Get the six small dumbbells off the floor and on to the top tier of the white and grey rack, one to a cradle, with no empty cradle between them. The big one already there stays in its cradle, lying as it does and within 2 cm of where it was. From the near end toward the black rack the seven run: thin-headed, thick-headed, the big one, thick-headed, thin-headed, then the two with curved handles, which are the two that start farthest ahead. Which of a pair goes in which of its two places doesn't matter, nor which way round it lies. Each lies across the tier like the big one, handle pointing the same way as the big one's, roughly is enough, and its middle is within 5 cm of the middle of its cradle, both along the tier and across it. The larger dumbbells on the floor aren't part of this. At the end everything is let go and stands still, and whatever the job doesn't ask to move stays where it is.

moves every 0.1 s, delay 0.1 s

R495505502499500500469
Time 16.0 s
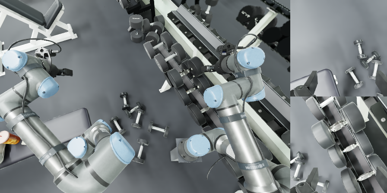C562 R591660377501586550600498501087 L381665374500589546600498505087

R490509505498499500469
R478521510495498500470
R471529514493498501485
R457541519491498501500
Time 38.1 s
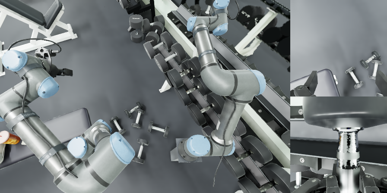C562 R619679488519588543553528420029 L381665374500589546600498505087

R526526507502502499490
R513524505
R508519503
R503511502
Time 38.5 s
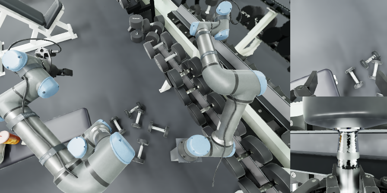C562 R627686489521587545551530419029 L381665374500589546600498505087

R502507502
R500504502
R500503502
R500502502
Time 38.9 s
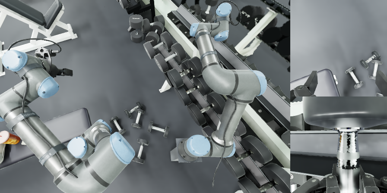C562 R628687489521587545551529419029 L381665374500589546600498505087

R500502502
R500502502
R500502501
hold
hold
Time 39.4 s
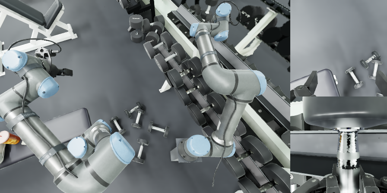C562 R628688490521587545551529419029 L381665374500589546600498505087

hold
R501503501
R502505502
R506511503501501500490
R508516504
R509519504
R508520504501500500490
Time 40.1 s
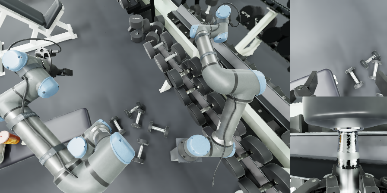C562 R630691491521586545550530419029 L381665374500589546600498505087

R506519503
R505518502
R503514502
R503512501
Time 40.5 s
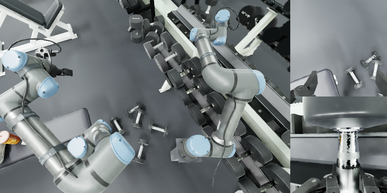C562 R632697492521586546550531419029 L381665374500589546600498505087

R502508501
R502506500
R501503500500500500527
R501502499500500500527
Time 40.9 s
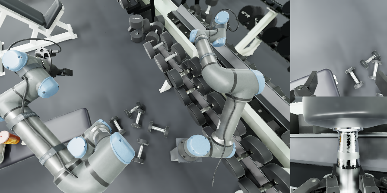C562 R633700493521586546550531419029 L381665374500589546600498505087

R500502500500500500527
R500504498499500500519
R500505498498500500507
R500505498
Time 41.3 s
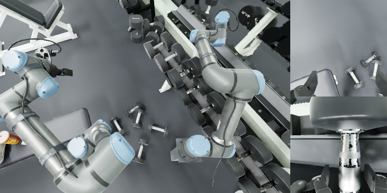C562 R633699493521585547550532420056 L381665374500589546600498505087

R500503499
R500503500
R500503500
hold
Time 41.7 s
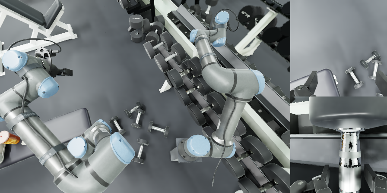C562 R633700493521586546550531419056 L381665374500589546600498505087

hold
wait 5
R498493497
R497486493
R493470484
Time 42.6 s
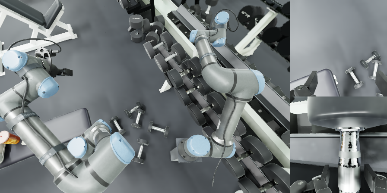C562 R633700492521586546550530419056 L381665374500589546600498505087

R489458479
R477445473500498500500
R467439472498496500500
R446448476496493500500
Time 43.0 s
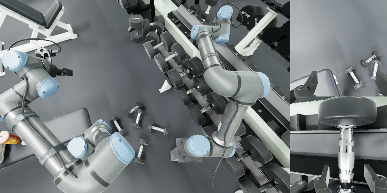C562 R628685485521587545551530419056 L381665374500589546600498505087

R432461483494491501500
R421488493493490501500
R419503498493490501500
R419521503493491501500
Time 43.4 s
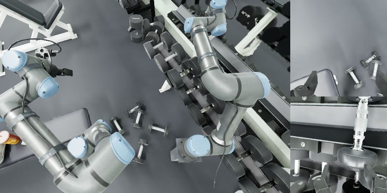C562 R604675479516590541560524423056 L381665374500589546600498505087

R421527505493492501500
R423532506494493501500
R423532507495493500500
R423534506495492500500
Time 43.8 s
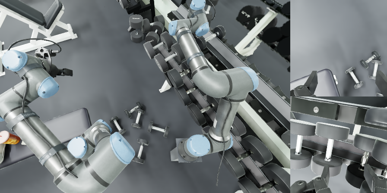C562 R576684481511593535567519428056 L381665374500589546600498505087

R424536507495492500500
R425537504496492500500
R425538502496493500500
R427541497497492500500
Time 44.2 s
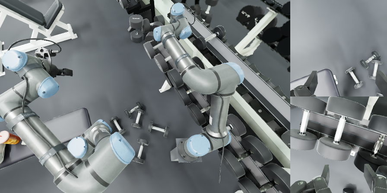C562 R546699483508595530574514435056 L381665374500589546600498505087

R428544494496492500500
R432548488496492500500
R435550484496493500500
R442554476496493500500
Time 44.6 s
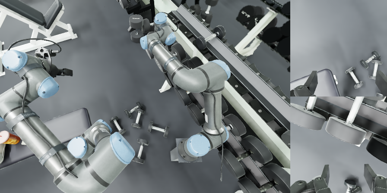C562 R524713480506596526580511441056 L381665374500589546600498505087

R446557472496493500500
R455561465495493500500
R460562460495494500500
R469563455494494500500
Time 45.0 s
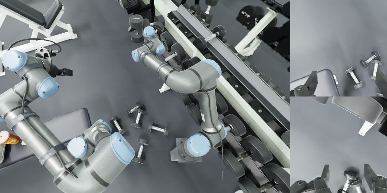C562 R506734470504598521584508447056 L381665374500589546600498505087

R472563453494494500500
R477563451495494500500
R477563449495494500500
R479562448496494500500
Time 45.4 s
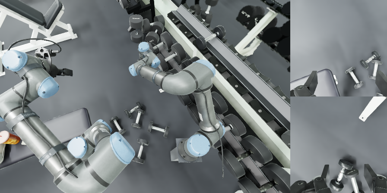C562 R497757453503599515588505453056 L381665374500589546600498505087

R479563449496494500500
R481563448496494500500
R481563449496494500500
R482563448496494500500
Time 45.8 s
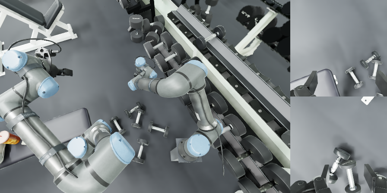C562 R490779434502599510591502460056 L381665374500589546600498505087

R483563448497494500500
R484564448497494500500
R485564449497494500500
R486565450497494500500
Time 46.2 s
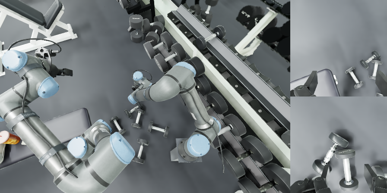C562 R484802416501600506594501467056 L381665374500589546600498505087

R486565449497494500500
R487566449497494500500
R487566450497494501500
R490566456497495501500
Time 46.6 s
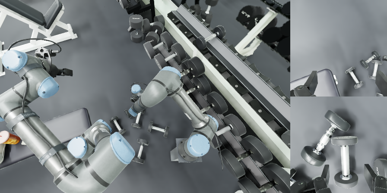C562 R480826398501600503596500474056 L381665374500589546600498505087

R492566461498496501500
R495561472499497500500
R496556479
R497545488499498500500
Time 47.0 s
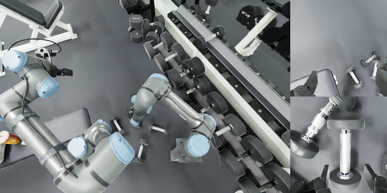C562 R478849385500600501598500478056 L381665374500589546600498505087

R499539492
R499526496
R500520497
R499508499
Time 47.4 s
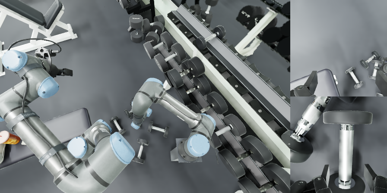C562 R478862383500600500598500480056 L381665374500589546600498505087

R499504499
hold
R498499500
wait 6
R500503500
R500505500
R502513499500502500500
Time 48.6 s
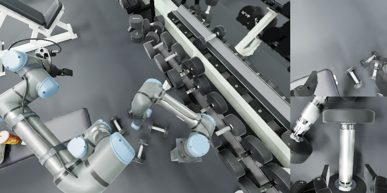C562 R477864383500600500598500480056 L381665374500589546600498505087

R504520497
R504525496
R504525497500501500500
R503521498
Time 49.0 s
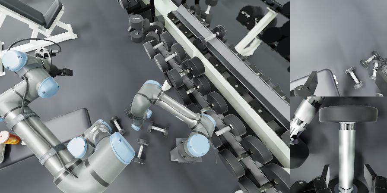C562 R478870382500600500598500478056 L381665374500589546600498505087

R502518499
R502513499
R502511499
R502508499
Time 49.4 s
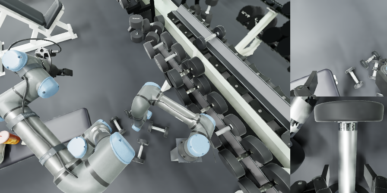C562 R478875382500600500597500477056 L381665374500589546600498505087

R501508500
R501508500
R502509499
R502509499
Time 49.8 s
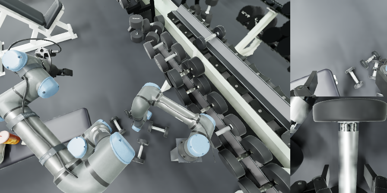C562 R478878382500600500597500477056 L381665374500589546600498505087

R502509499
R501509500
R502509499
R502509499
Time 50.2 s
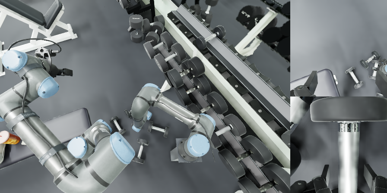C562 R478880382500600500597500477056 L381665374500589546600498505087

R502509499
R502509499
R502509499
R502509499
